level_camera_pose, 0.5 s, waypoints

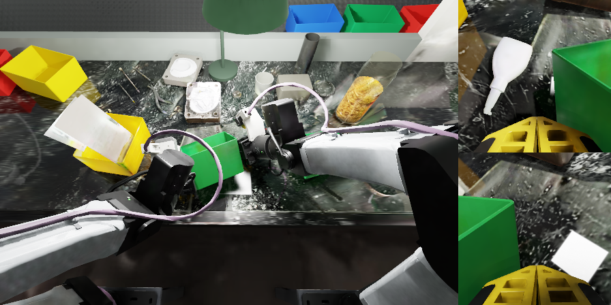R 24 513 314, -58 69 43, 75 26 60, 0. L -132 505 241, -2 67 74, 98 -14 15, 0. Camera 553, 0 87 50, 100 0 0
R506628329442569543575526560000 L467626310498567574598486515000

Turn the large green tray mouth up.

R500626330429549551566520573000 L469625313493548588597483518000
